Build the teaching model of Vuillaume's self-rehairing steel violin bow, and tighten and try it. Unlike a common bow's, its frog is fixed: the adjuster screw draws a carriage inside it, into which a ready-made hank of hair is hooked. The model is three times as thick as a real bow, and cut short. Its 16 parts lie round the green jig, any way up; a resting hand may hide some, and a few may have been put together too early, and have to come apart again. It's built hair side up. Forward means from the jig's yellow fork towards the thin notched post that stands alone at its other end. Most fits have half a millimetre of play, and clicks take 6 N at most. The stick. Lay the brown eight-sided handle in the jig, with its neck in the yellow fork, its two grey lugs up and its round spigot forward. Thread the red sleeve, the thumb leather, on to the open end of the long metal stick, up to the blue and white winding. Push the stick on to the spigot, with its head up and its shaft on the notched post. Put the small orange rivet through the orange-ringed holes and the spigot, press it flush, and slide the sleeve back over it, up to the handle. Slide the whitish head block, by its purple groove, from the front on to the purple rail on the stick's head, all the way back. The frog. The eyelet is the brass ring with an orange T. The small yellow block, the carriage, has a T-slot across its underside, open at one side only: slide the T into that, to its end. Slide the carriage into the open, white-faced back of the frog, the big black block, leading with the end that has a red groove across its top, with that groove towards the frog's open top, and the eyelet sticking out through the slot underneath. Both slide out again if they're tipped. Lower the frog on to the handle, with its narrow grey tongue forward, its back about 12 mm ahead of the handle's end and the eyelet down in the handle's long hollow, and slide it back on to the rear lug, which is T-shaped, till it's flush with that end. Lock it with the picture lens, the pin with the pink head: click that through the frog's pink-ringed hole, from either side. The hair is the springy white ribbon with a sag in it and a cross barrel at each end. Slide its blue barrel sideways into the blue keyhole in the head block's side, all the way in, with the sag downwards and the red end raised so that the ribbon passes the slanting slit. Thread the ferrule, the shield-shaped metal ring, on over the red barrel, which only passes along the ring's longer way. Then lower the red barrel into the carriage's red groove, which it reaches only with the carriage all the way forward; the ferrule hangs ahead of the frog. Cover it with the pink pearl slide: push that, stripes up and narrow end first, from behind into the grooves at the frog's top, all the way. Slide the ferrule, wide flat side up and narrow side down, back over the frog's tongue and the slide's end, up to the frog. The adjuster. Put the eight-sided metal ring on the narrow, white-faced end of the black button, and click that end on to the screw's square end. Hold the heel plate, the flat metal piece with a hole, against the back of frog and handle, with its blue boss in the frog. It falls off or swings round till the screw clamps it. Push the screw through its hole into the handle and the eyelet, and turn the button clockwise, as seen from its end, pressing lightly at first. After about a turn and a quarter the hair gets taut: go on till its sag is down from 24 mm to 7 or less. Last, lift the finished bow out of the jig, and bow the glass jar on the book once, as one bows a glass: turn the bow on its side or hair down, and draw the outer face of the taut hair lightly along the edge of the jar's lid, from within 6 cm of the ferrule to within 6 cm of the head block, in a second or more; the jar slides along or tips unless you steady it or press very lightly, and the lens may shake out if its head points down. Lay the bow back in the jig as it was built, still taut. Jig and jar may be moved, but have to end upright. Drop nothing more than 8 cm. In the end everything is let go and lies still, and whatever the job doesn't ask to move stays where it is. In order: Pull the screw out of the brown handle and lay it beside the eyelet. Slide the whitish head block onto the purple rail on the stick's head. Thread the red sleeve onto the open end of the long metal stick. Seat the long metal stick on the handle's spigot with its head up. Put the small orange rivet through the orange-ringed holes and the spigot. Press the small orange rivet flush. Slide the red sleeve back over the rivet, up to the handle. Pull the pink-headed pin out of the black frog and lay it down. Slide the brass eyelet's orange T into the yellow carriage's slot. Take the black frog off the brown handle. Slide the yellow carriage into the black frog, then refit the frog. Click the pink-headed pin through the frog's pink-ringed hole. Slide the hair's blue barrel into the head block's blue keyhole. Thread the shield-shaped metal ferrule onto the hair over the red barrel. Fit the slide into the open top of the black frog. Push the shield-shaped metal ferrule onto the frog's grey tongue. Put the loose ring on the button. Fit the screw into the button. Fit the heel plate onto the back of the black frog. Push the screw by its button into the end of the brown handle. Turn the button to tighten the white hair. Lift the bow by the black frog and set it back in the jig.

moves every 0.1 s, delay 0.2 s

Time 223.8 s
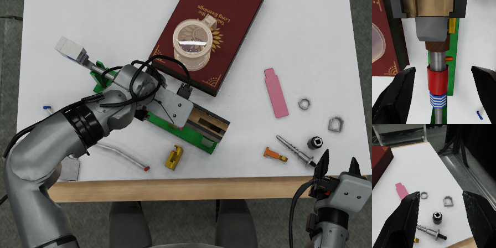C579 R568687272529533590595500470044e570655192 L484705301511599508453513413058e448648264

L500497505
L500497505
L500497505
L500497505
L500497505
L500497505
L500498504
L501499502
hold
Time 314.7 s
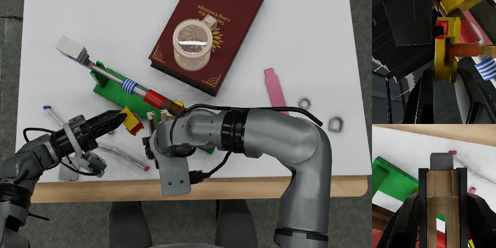C579 R489706274488599496404487477040e537644271 L471700294587512548465584542018e427672233

R500519498505481496490
R497516495503482497490
R496514492501485498490 L501498500
R495510491499489500490 L502494501503500498490
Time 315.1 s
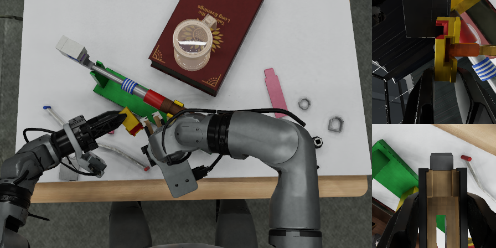C579 R490713276497600505412499453040e532646271 L470701293586516548462583540018e427672233

R494509490498491501490 L504490502504501497490
R494509489498490500490 L505488503504501496490
R493511487498489500490 L505487503504501496490
R494511486497488500490 L506486503505502495490
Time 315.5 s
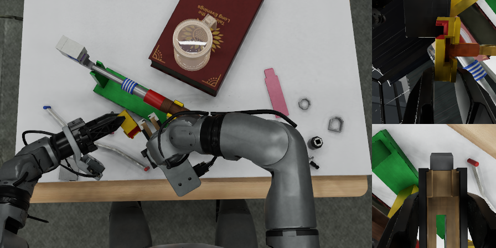C579 R490715276499600508416503446040e529647270 L469703293585518549460583538018e427672232

R493511485497488500490 L507484503505502494490
R493509484496491501490 L508483503506502493490
R493507484495494501490 L508481504506502493490
R493505483494496502490 L509480504506502493490
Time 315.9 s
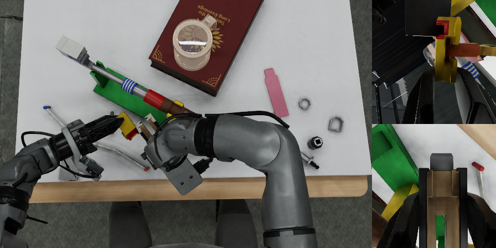C579 R490718277501599511422508438040e527648270 L468705293584521549458583537019e426672232

R493505483494496502490 L509480504506502492490
R493505483494496502490 L509480504506502492490
R493505483494496502490 L509480505506502492490
R493504483494496502490 L509480505506502492490
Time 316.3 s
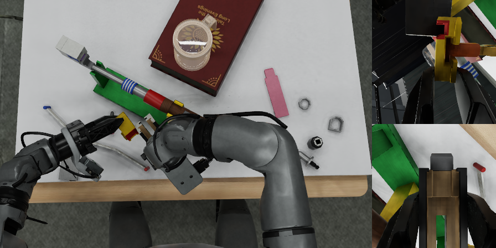C579 R490718277501599512423508437040e527648270 L468705292584522549457583536018e427672232

R493504483494496502490 L509480504506502492490
R493504483494496502490 L509480504506502492490
R493504483494496502490 L509480505506502492490
R493504483494496502490 L509480505506502492490
R493504483494496502490 L509480505506502492490
R493504483494496502490 L509480505506502492490
R493504483494496502490 L509480505506502492490
R493504483494496502490 L509480505506502493490
R493504483494496502490 L509480505506502493490
R493504483494496502490 L509480505506502492490
R493504483494496502490 L509480505506502492490
R493504483494496502490 L509480505506502492490
R493504483494496502490 L509480505506502493490
R493504483494496502490 L509480505506502493490
R493504483494496502490 L510480505506502492490
R493504483494496502490 L509480505506502492490
R493504483494496502490 L509480505506502493490
R493504483494496502490 L509480505506502493490
R493504483494496502490 L509480505506502493490
R493504483494496502490 L509480505506502492490
R493504483494496502490 L510480505506502492490
R493504483494496502490 L509480505506502493490
R493504483494496502490 L509480505506502493490
R493504483494496502490 L510480505506502492490
R493504483494496502490 L509480505506502492490
R493504483494496502490 L509480505506502493490
R493504483494496502490 L509480505506502493490
R493504483494496502490 L510480505506502493490
R493504483494496502490 L510480505506502492490
R493504483494496502490 L509480505506502492490
R493504483494496502490 L509480505506502492490
R493504483494496502490 L512476508509503491490
R493504483494496502490 L515473512512505490490
R493504483494496502490 L517469515514506490490
R492504481493496503490 L519467517516506489490
R491505479492495503490 L517468513514505489490
R493504484495497503490 L510482506507503493490
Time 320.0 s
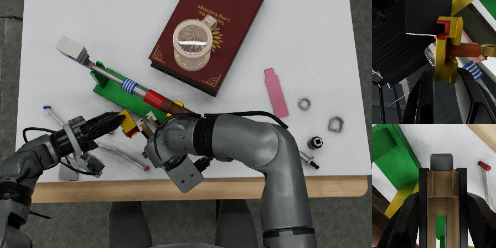C579 R490718277501599511423508437040e527648270 L471701296587513548463581545020e428673235

R494502490497498502490 L504492501502501497490
L499498501
L499498501
L497500502
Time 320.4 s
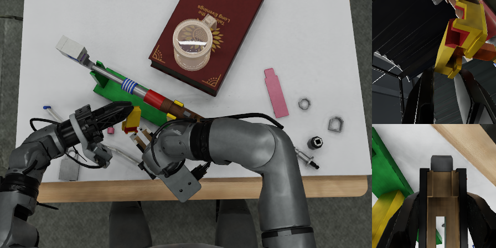C579 R488719272498600505426502433040e526649270 L475696297589504544470580552019e430673237

L497500501
L497500501
L497500502
L497500502
L497500501
L497500501
L497500501
L497500501
L497500501
L497500501
L498500501
L498500501
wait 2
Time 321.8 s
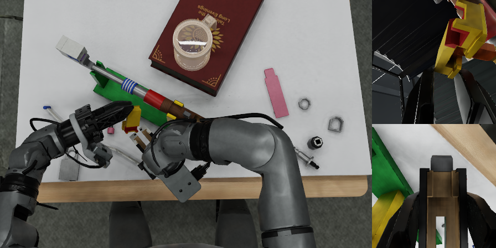C579 R488719272498600505426502433040e526649270 L474696297589504545470580551019e429673237

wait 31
L498500500
L495500500
L490507499494496501490
L486513498488491501490
L483516496484488501490
L482514496484488500490
L481513497485488500490
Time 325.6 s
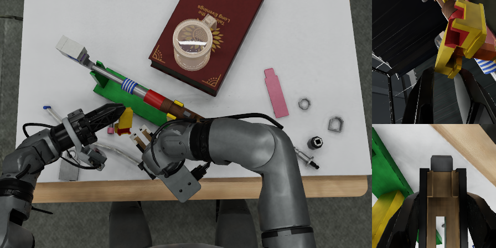C579 R488719272498600505426502433040e526649270 L468701297584513553463585538019e428672234

L481513497484488500490
L481513496484488500490
L481513496484488499490
L482513496485487499490
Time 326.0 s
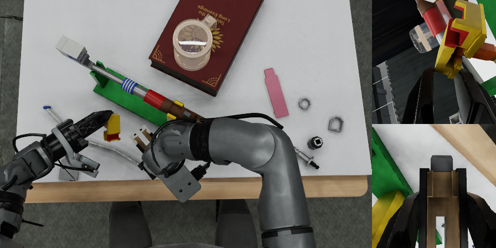C579 R488719272498600505426502433040e526649270 L460707296574526562457589514019e425671229

L482513496485487499490
L482513496485487499490
L482512496485486499490
L482512495485486499490
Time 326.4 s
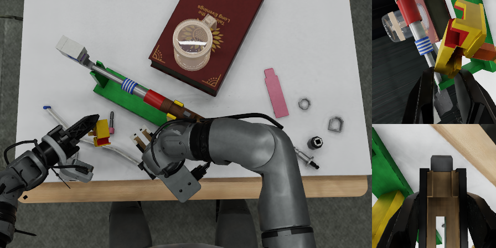C579 R488719272498600505426502433040e526649270 L453712294563538568457589489019e424670226

L483512496486486499490e496493495
L482511497486486499490e496493496
L483513495485485499490
L485513494486485498490
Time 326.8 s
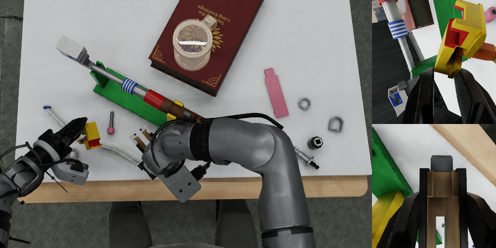C579 R488719272498600505426502433040e526649270 L447716293552550570460586469019e423669224

L483511495487485498490
L483510496487485499490
L483510495486484499490
L484509495487484499490
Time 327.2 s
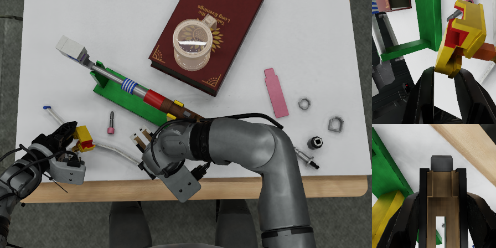C579 R488719272498600505426502433040e526649270 L440721291539561568469579447019e422668222

L484509495487484498490
L484509495488484498490
L484509495488484499490
L486509494488484499490
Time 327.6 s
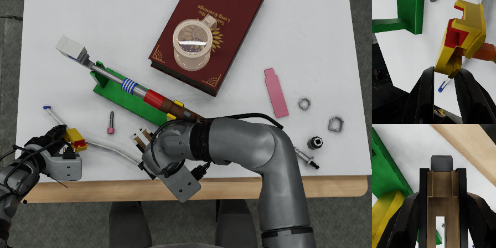C579 R488719272498600505426502433040e526649270 L433725289525573563484568428019e422668221

L488509494488483498490
L488508494488483498490
L488508494488483498490
L488507494489483498490
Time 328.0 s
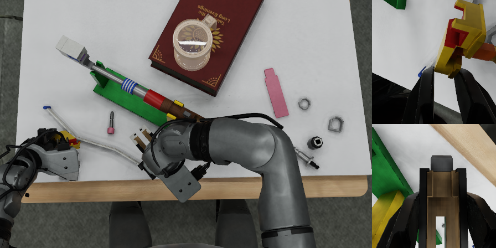C579 R488719272498600505426502433040e526649270 L428728287513582555500556417019e422668221

L489507494489482498490
L489506494490482499490
L489506495490482499490
L489505494490482499490
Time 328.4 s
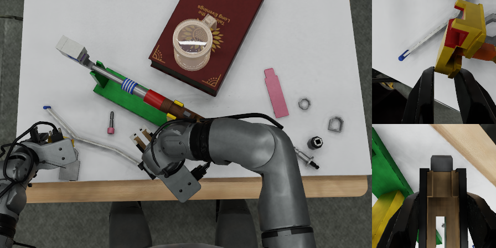C579 R488719272498600505426502433040e526649270 L423731285504589545520544412019e423670222

L490505494490482499490
L488506492489481500490
L489506492489481500490
L489506491489481500490
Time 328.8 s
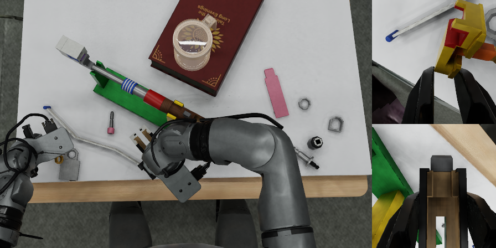C579 R488719272498600505426502433040e526649270 L420732284496594535540533415019e425671225

L489505491490481500490
L490505491490481500490
L490505491490481500490
L491504491490481500490
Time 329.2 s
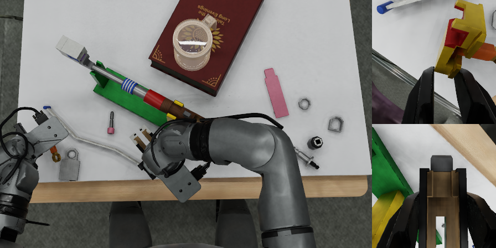C579 R488719272498600505426502433040e526649270 L417733282491597522560523423019e427673230

L491503491490480501490
L491503491490480501490
L491503490491480502490
L491502490491480502490
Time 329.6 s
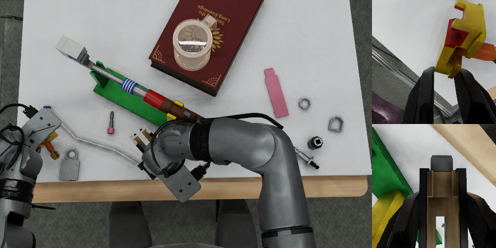C579 R488719272498600505426502433040e526649270 L415733280489599509577514438019e429673236

L491501490491480503490e508494520
L491499491491480503490
L493500489490480502490
L494501491493487502490
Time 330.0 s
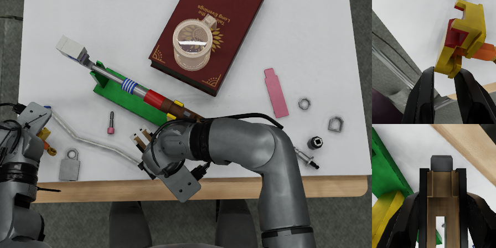C579 R488719272498600505426502433040e526649270 L413733279487599499589511456019e432672242

L495502493495495502490
L496501496498500502490
L498500499
L499499501500502502490
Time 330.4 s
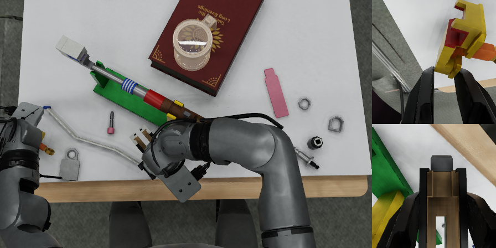C579 R488719272498600505426502433040e526649270 L411734276488599489595508470019e435671247

L498499502500502502490
L497498501499502503490
L496499501499502502490
L497499501499502502490
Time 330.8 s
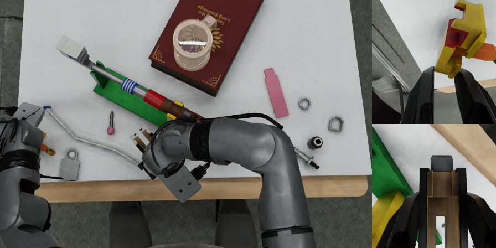C579 R488719272498600505426502433040e526649270 L412734276488599490595508470019e435671247

L497499501
L499499501500502502490
L499499501499502502490
L499499502500502502490
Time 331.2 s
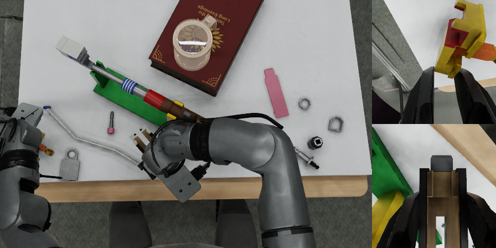C579 R488719272498600505426502433040e526649270 L411734276488599489595508470019e435671247

L497498501499502502490
L498499501499502502490
L498499501499502502490
L497499501500502503490
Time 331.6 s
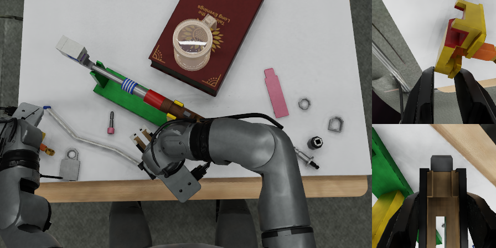C579 R488719272498600505426502433040e526649270 L412734276488599490595508470019e435671247

L498499501500503502490
L499499502500503502490
L497498502
L497498501
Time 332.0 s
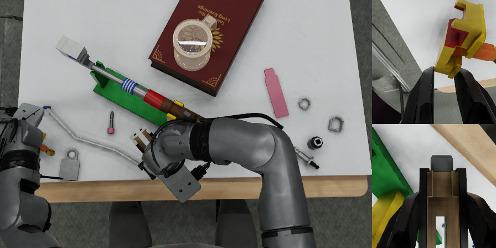C579 R488719272498600505426502433040e526649270 L412734276488599490595508469019e435671247

L497498501
L497498501
L497498501
L497498501
L499499504
L501501505
L500501504
L500502504
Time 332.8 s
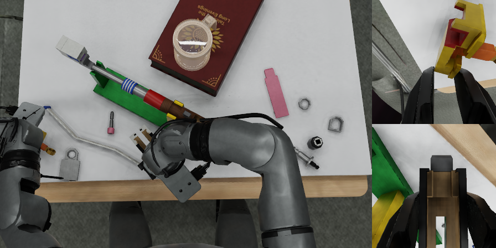C579 R488719272498600505426502433040e526649270 L412734277488599490595508469019e435671247

L501501505
L501501504
L499502502499501502490
L498503501
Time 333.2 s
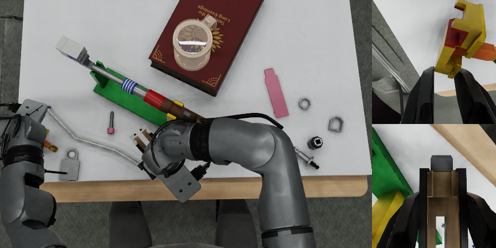C579 R488719272498600505426502433040e526649270 L413734278488599490595508470019e437671249

L498503501
L498503501499502502490
L499502502499502502490
L498501501499502502490
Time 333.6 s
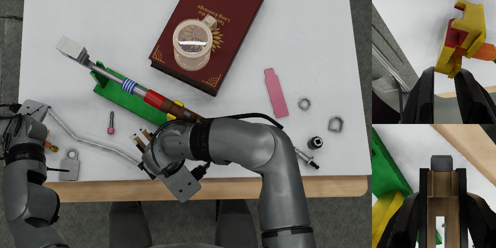C579 R488719272498600505426502433040e526649270 L413735278488599489595509471019e438671250

L497499501500502502490
L498499502500503502490
L499499502500503502490
L498499501
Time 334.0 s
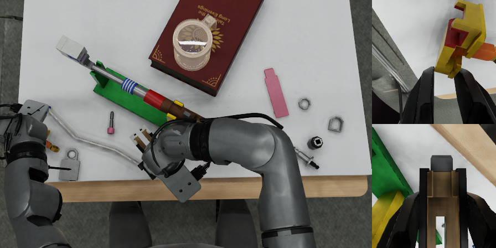C579 R488719272498600505426502433040e526649270 L413736279488599490595508470019e439670251

L498499501
L497499500
L497499500
L497499500
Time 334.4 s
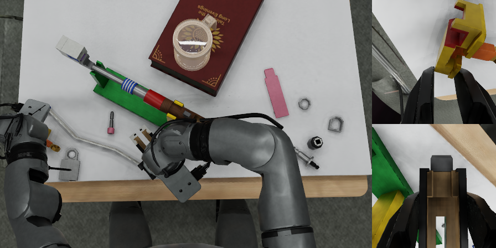C579 R488719272498600505426502433040e526649270 L414736279488599490595508469019e439671251

L497498501
L497498501
L497499500
L498499500
L498499501
L498499501
L497499500
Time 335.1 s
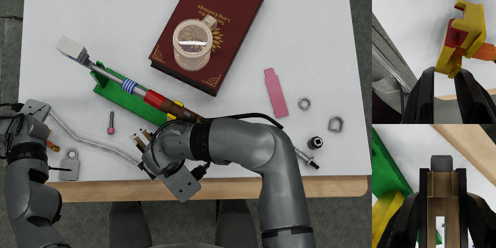C579 R488719272498600505426502433040e526649270 L414736279488599490595509469019e439671251

L498499501
L498499501
L498499501
L498499501
L498499501
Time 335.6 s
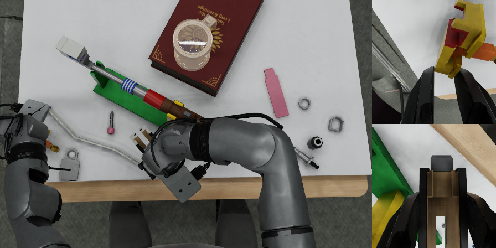C579 R488719272498600505426502433040e526649270 L413736278487599490595509469019e439671251

L499499501
L499499501
L499499501
L498499501
L498499501
L498499500
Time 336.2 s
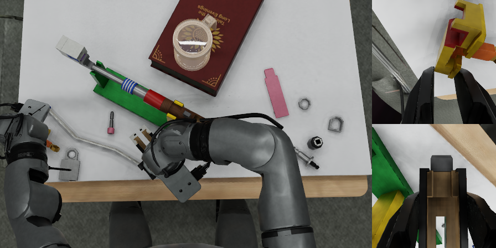C579 R488719272498600505426502433040e526649270 L413736279487599490595509469019e439671251

hold
L499499501500501501518
L498499500499501502518
L498499500499501502514
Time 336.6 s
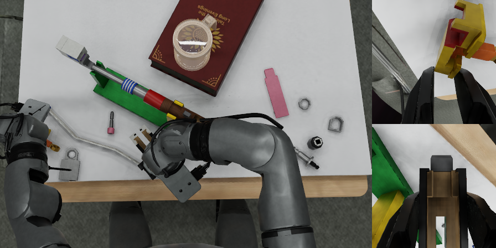C579 R488719272498600505426502433040e526649270 L413736279487599490595509469020e439671251

L498499500
hold
hold
hold
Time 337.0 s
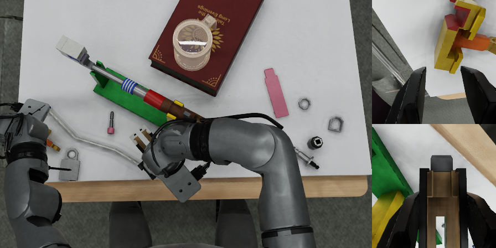C579 R488719272498600505426502433040e526649270 L413736279487599490595509469035e439671251

hold
hold
hold
hold
hold
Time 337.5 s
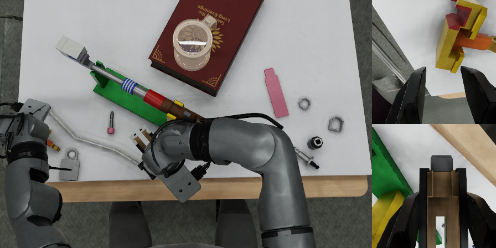C579 R488719272498600505426502433040e526649270 L413736279486598489594510468035e438670251

L501490501
L503481502
L503482503506503496500
L503490501511506492500
L504494502516508489500
